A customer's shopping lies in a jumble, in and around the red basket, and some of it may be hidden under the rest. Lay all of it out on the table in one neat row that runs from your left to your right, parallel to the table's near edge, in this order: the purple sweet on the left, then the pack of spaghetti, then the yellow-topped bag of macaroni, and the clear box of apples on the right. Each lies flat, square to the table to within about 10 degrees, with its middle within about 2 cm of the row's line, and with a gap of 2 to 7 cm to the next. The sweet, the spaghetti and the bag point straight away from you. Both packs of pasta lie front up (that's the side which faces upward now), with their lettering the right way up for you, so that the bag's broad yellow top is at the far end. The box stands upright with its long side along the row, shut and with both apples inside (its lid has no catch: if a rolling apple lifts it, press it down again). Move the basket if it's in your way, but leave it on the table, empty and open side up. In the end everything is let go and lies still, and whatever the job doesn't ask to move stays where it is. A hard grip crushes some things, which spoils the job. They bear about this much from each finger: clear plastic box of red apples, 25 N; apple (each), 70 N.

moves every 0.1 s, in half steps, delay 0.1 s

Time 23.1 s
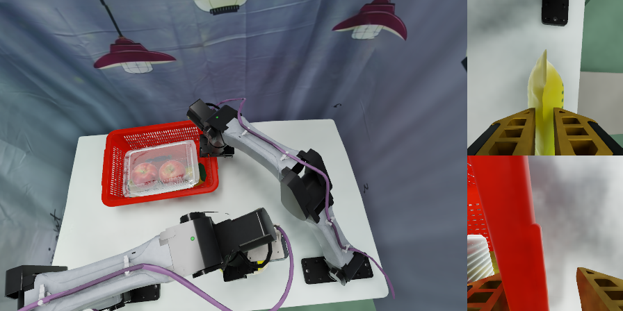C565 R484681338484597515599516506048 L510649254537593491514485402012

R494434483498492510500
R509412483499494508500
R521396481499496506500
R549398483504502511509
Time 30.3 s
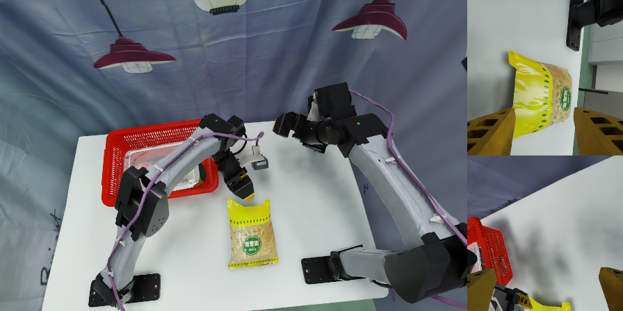C565 R542650338465582546587547485089 L512671297551564442517426435050

L468448523499462520500
L455460530501458520506
L443468532503454523506
L449484531505462521500
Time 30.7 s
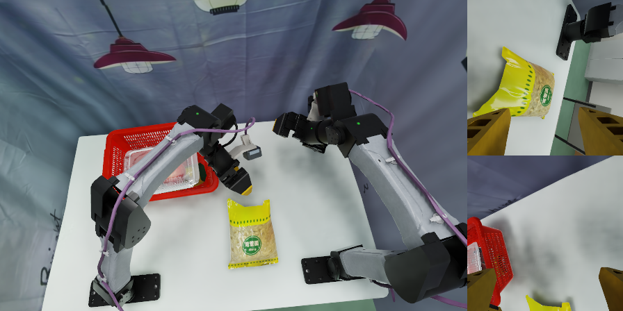C565 R542650338465582546587547485089 L507656298557565451534426442061

R477502494500496500500 L443488540511462518505
R451502491500492500500 L435498543514460516505
R445504490500492500500 L437508541511464518500
R432504492500492500500 L430506546516464517505
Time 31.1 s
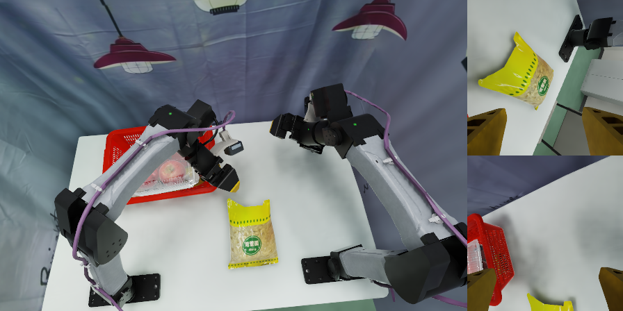C565 R538650336463582544588546487089 L497651298561568460549428452067

R426502495500494500500 L430506546518464515505
R417498498502494500500 L421512543516464517500
R411490501506492501500 L416510546516462517505
R410480507510494503500 L416508548517462519505
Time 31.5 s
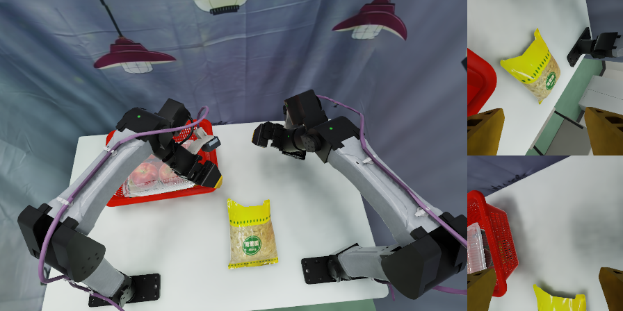C565 R526654332461584537589545491089 L485648300563572471561431461072

R412478509512494504500 L416510544515462519500
R409478511511494506500 L414510544515464519505
R407480512511494506500 L412510543515464521505
R405480512511494506500 L410512545513464520500
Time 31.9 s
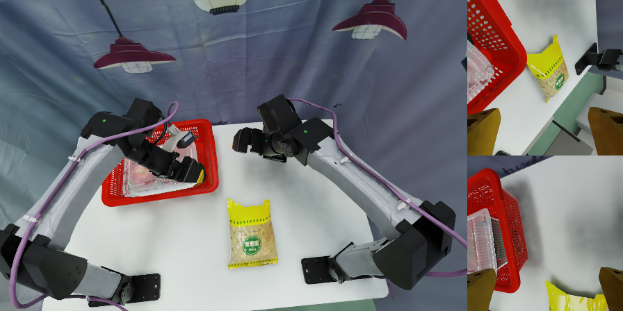C565 R512655329460585534590544497089 L473646303563576483570435471079

R401480509511494508500 L409512541513462522505
R401480509509494507500 L405512538511462522505
R403480510509494507500 L406512534509462522500
R402486507509492507500 L404514534509464522506
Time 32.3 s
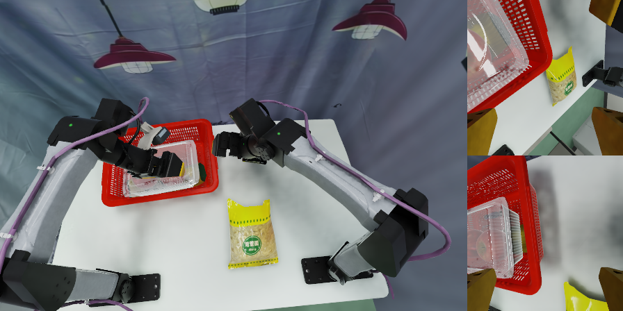C565 R498655327458585531590544503089 L460645306561579497577439483085

R404494504509492505500 L404520532507464523506
R405498502507492505500 L407522528505464523500
R404506504507492507500 L405532528505466523500
R406514504507494507500 L400540529505468523500
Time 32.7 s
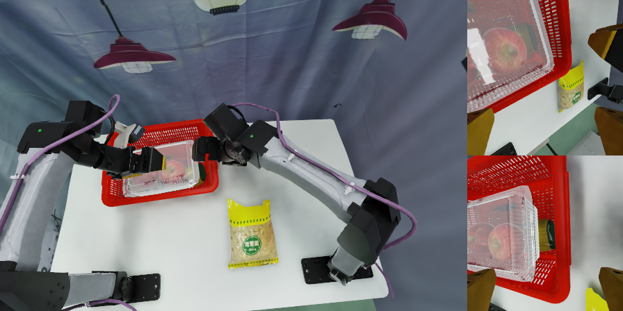C565 R484657325456585528590543509089 L447645309557582508582443496090

R413520503509494507500 L402546532505470521500
R424514507509496507500 L405556536507476521500
R436504510509498509500 L416560536509482520500
R447492516510498512500 L424560537513486520500
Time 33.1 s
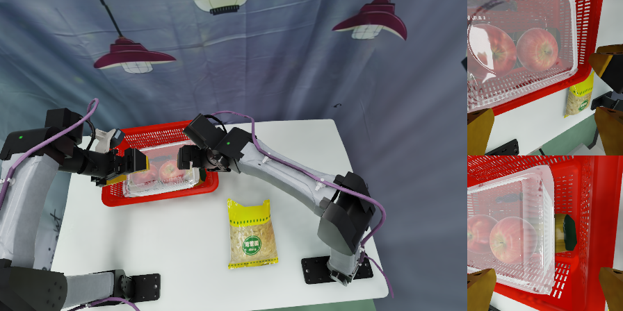C565 R474664322456586524590542512089 L435650309553584512583446512090

R455490517510500512500 L433554538513490520500
R459490516511500510500 L441546540515494521500
R463488515509500509500 L448540539515496519500
R469486516509500507500 L450542535511496518500
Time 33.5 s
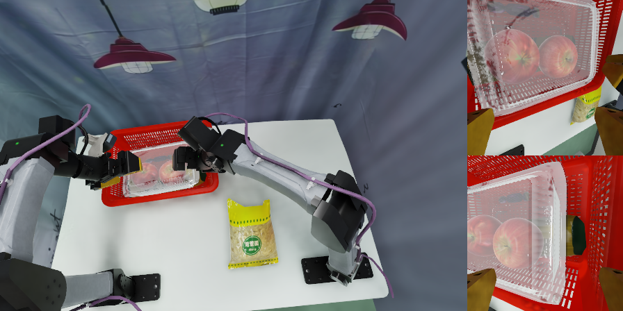C565 R470665322455586524589543513089 L429655310550585515584448516090

R474482514509500507500 L452540533509496518500
R476482514509500507500 L455538532509496518500
R478484513509500507500 L457540530507496517500
R480486513507500507500 L457544530507496517500
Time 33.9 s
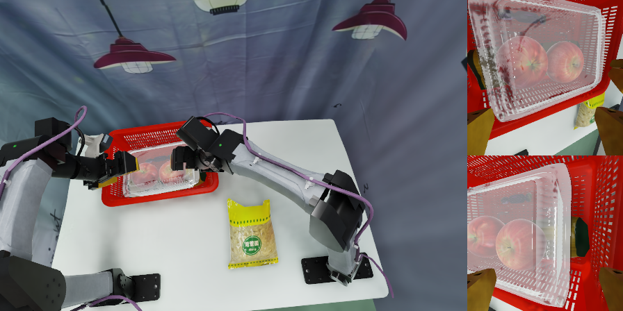C565 R469665323454585525589544514089 L426657311549585518584448517090

R482488511507500507500 L457542530507496517500
R486490510505500505500 L459540530506498517500
R491496505 L463534529506498517500
R496498501 L468534527506498515500
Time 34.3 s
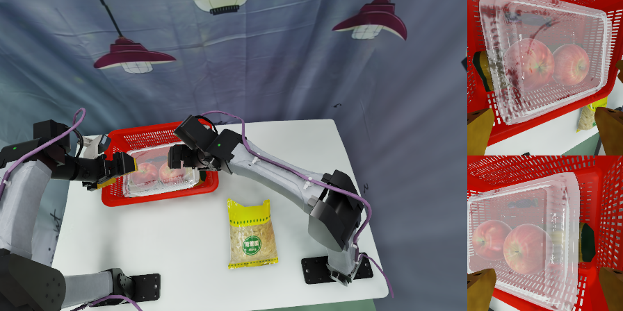C565 R467664324452583527588546515089 L424658311548585519584448517090

L468534527504498515500
L468532525504498515500
L470532526504498515500
L472528522504500513500
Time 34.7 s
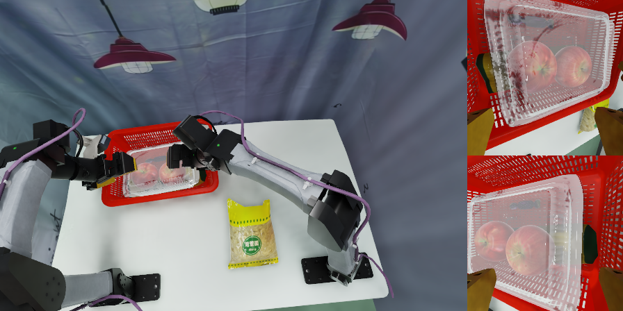C565 R466663324452583528588546515089 L423660312547586520585450517090

L481520519504500511500
L488508514505500507500
L495502509
hold
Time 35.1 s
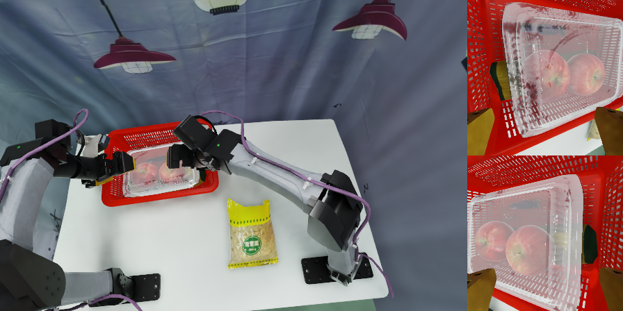C565 R466663324452583528588546515089 L420663314543588521587454517090

hold
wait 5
R493508503501500496500 L506510503498500502500
R487516508501498492500 L511522508497498504500
R483522507501498492500 L514530512497498506500
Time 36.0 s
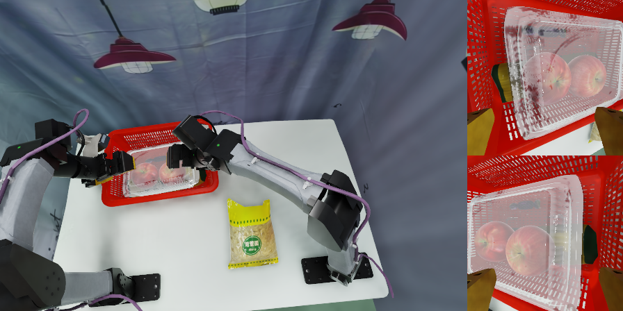C565 R466663325452583528588546515089 L420663315542588522587454517090

R488528500499498492500 L516532515499496506500
R495530493499498494500 L514528516501496504500
R495524493 L510522514501494504500
R497520495 L506514513502494502500
